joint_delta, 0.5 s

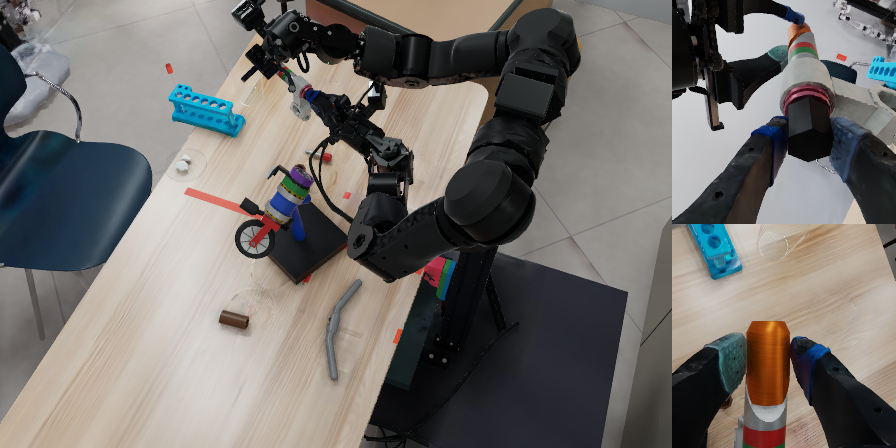R joints 66 1 -29 46 -6 -36 -87, 483 -155 289, 46 -41 -79, -38 -89 25, 23. L joints -40 -7 83 84 39 22 51, 369 -98 277, 93 -38 1, -12 -32 -94, 21. Camera -20 739 1240, 21 -52 -83, -93 -38 0

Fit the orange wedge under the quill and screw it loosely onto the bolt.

R504498507494499506496477 L462522560464758152579479
